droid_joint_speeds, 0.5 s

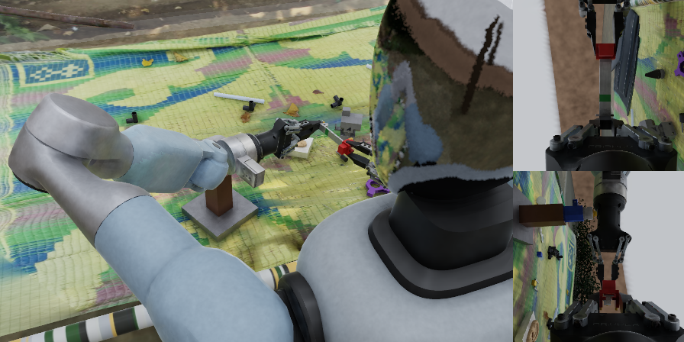R joints 61 19 -142 122 -8 -12 57, 466 -181 228, 83 56 5, -1 -7 100, 26. L joints -44 -64 105 -88 1 -14 -36, 560 -142 233, 29 -95 -9, 2 10 -99, 16. Camera -243 272 883, 71 -24 -66, -32 -95 0

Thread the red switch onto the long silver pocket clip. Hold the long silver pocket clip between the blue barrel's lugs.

[0.02, 0.00, -0.01, 0.01, 0.01, -0.01, -0.02, 1.00, 0.00, 0.00, 0.00, -0.01, 0.00, 0.01, 0.00, 1.00]
